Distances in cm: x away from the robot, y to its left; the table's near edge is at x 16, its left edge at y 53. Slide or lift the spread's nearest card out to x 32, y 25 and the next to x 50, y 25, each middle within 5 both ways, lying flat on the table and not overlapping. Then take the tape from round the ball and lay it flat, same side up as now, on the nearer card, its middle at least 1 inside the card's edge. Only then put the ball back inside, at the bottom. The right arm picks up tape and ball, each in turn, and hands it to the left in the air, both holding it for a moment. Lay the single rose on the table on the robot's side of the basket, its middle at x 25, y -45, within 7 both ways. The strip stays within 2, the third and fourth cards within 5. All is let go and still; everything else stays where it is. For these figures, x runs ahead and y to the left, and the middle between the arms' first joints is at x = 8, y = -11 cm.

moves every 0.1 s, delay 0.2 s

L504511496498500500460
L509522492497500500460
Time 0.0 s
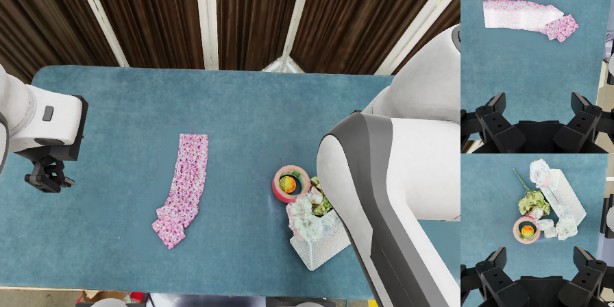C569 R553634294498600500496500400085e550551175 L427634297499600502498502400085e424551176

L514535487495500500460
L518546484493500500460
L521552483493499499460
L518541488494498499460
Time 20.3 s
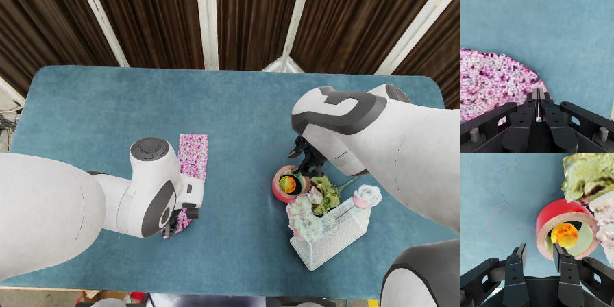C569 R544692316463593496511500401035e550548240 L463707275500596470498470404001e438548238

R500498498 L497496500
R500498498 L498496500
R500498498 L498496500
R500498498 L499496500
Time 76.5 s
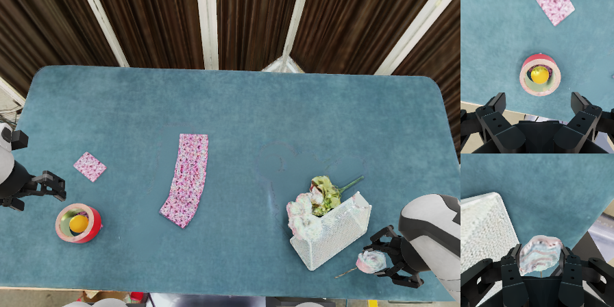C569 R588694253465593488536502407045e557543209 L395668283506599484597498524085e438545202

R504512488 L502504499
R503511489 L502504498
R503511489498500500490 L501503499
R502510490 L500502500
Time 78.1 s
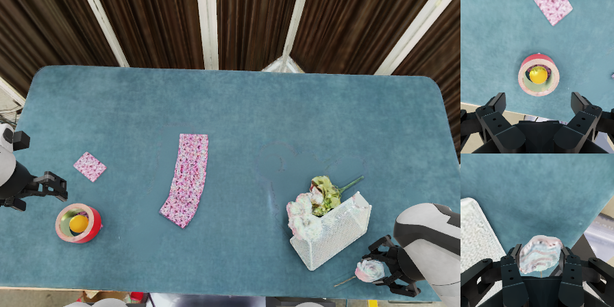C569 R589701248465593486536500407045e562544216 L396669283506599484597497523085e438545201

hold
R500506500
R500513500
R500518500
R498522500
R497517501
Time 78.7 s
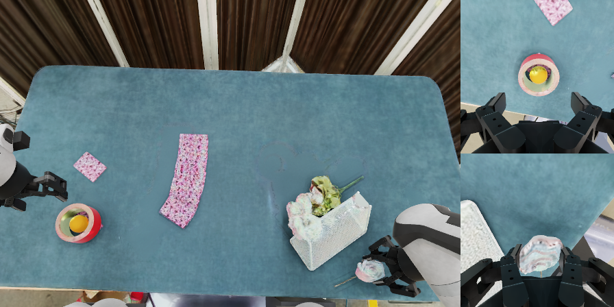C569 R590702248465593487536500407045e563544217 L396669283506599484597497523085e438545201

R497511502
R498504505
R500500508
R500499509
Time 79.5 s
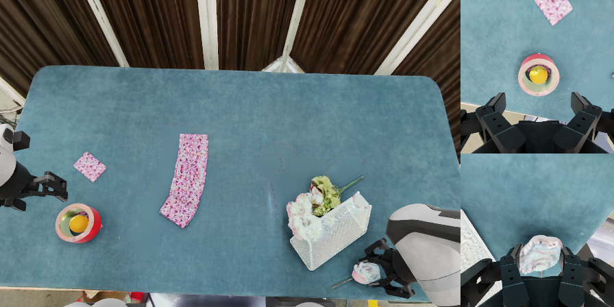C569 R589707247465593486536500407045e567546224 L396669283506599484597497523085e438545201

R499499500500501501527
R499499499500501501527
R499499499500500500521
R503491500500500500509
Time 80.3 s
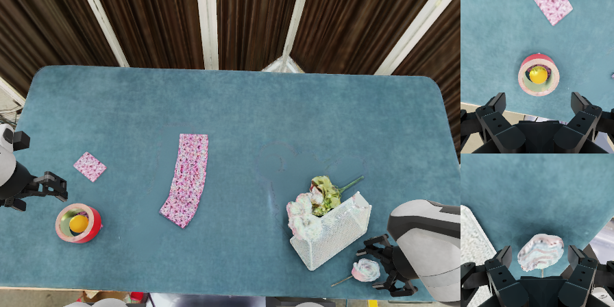C569 R589706249464592485537500407073e566545223 L396669283506599484597497523085e438545201

R525432507503502497500
R521439503503502496500
R516449499502502495500
R510467495500502495500
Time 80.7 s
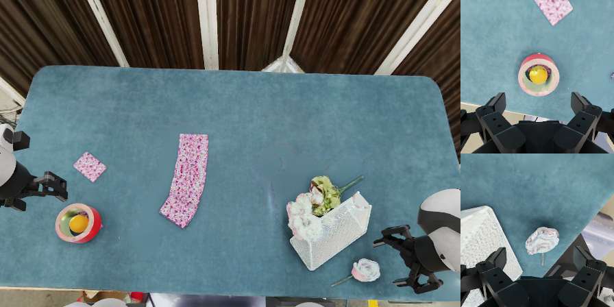C569 R595692252461591485537501407085e560544214 L396669283506599484597497524085e438545201

R505482492499502496500
R503492490498501496500
R503496489498501496500
R503496489498501496500
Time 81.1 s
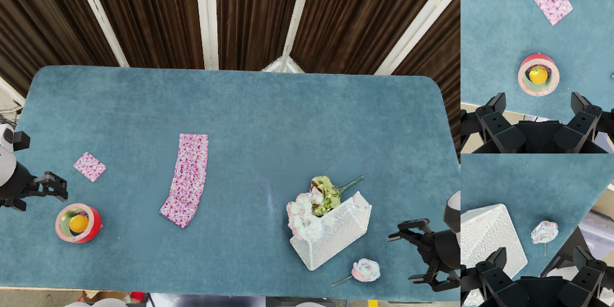C569 R598682254462592488537503407085e555543205 L396669283506599484597497524085e438545201

R503496489498501496500
R502496491499501497500
R499496493
R497497496
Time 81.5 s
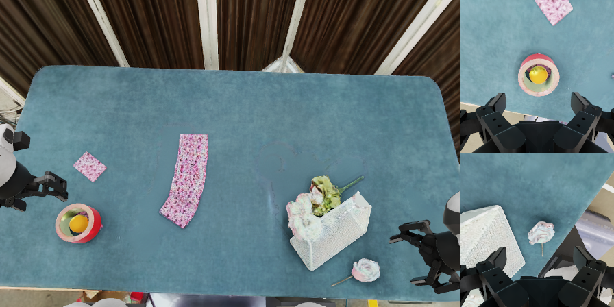C569 R599682253464592486536500407085e554543204 L396669283506599484597497524085e438545201

R497498498
R497499499
hold
hold
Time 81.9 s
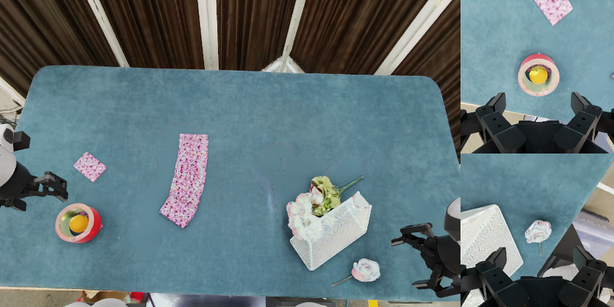C569 R599681252465593487536500407085e553543202 L396669283506599484597497524085e438545201

R502502500
R502502501
R502502501
R502502501
R502502501
R502502501
R502502501
R502502501
R502502501
R502502501
R502502501
R502501501
R502501501
R502501501
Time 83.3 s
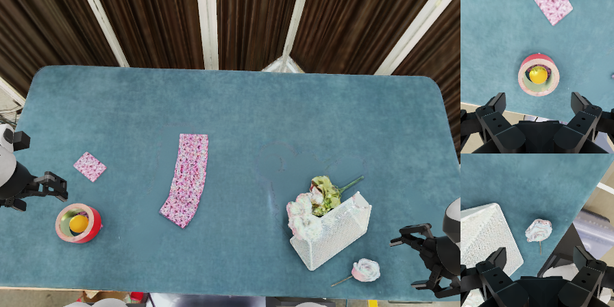C569 R598681251465593487536500407085e552544201 L396669283506599484597497524085e438545201

hold
hold
hold
hold
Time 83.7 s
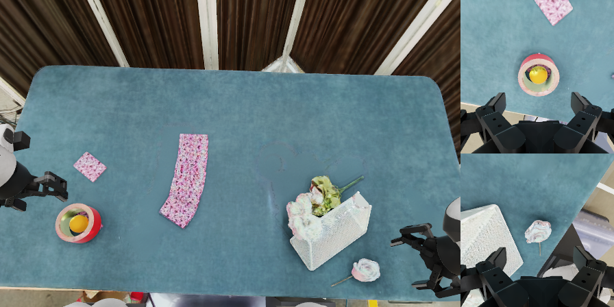C569 R599681251465593487535500407085e552543202 L396669283506599484597497523085e438545201

hold
hold
hold
hold
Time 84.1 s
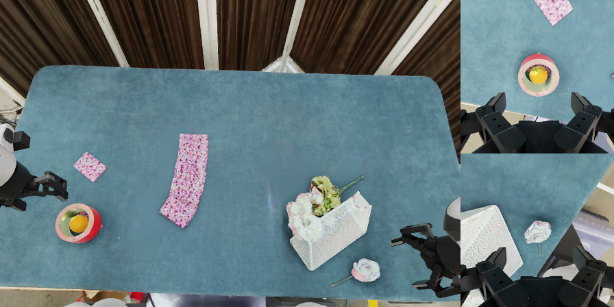C569 R599681251465593486535500406085e553543202 L396669283506599484597497523085e438545201

done
